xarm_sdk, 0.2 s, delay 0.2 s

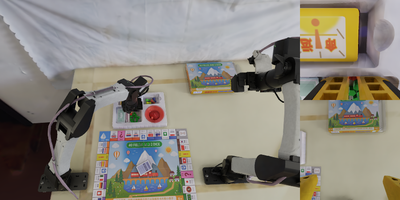R 268 -395 320, 47 0 -88, 0 -100 -1, 94. L 342 58 17, 15 0 -99, 3 -100 0, 10. Camera -116 -10 874, 51 -2 -86, -4 -100 0
right.set_servo_cartesian([267.8, -394.7, 320.0, -179.6, -27.9, -0.3])
right.set_gripper_position(850)
left.set_servo_cartesian([342.4, 57.8, 17.1, 179.8, -8.9, 1.9])
left.set_gripper_position(87)

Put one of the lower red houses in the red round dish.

right.set_servo_cartesian([267.8, -394.6, 320.2, -179.7, -27.9, -0.3])
left.set_servo_cartesian([346.6, 53.9, 48.9, 176.8, -11.9, 2.4])
left.set_gripper_position(49)
